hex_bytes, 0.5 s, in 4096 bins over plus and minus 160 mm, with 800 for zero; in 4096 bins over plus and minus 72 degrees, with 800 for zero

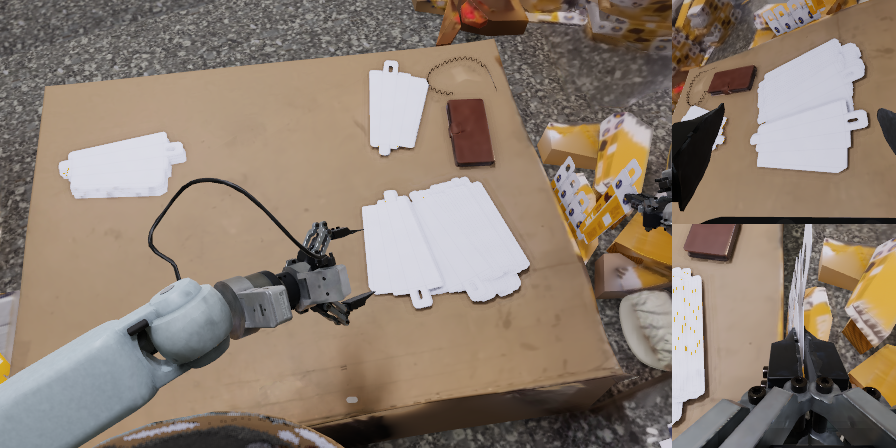R 503 847 483, -15 70 70, 98 1 21, 3. L 47 787 337, 74 48 48, 22 50 -84, 92. Camera 1051, 0 89 45, 100 0 0

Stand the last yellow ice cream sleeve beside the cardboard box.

7567E48B4800800800FFF802800802800800800000
